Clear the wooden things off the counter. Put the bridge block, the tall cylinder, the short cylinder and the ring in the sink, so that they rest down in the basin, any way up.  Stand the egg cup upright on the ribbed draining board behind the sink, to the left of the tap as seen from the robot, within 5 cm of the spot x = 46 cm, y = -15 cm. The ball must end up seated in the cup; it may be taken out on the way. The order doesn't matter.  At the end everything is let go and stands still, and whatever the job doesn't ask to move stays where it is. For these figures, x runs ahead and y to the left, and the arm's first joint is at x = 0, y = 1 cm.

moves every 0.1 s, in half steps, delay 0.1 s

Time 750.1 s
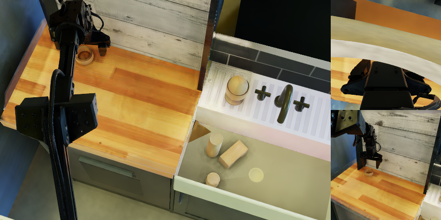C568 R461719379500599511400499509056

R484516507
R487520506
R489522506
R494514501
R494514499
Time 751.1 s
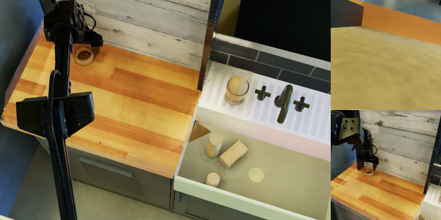C568 R457725382500599510400499509056

R496512499
R498506498
hold
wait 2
R500508498
R500518500
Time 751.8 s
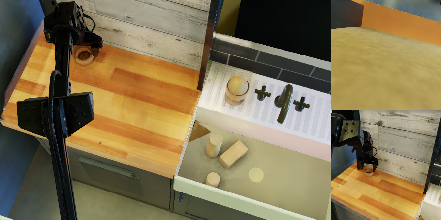C568 R456727382500600510400499508056

R500524500
R500526500
R502522500498500498495
R502520500498500498495
R500512502500500498460
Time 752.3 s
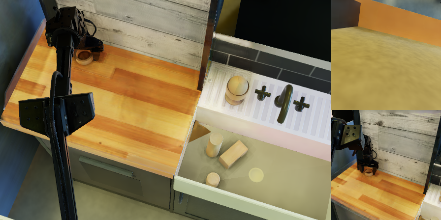C568 R456732382501600509400500508052

R500506500500500498460
R500502500500500498461
R500502500500500500461
R500502500500498500461
R504482499
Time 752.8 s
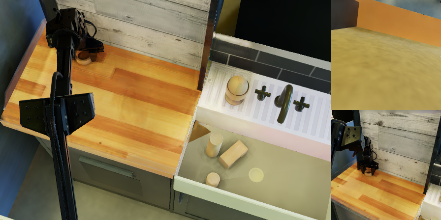C568 R456732382501600508400500509040

R507462497500500500490
R516454491500504500490
R529452485502506500490
R524468488
R517482497
R510492500
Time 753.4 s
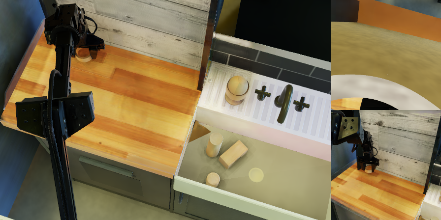C568 R458725380501600509400500510040

R509496497
R507496497
R506494499
R506494501
R506498499
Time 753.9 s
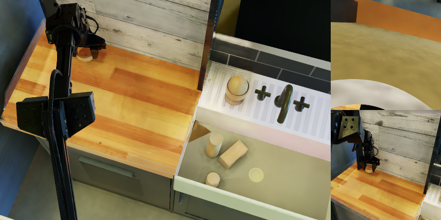C568 R459725380501600509401500510040

hold
hold
hold
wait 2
R514502488500504500490
R531502475500506500490
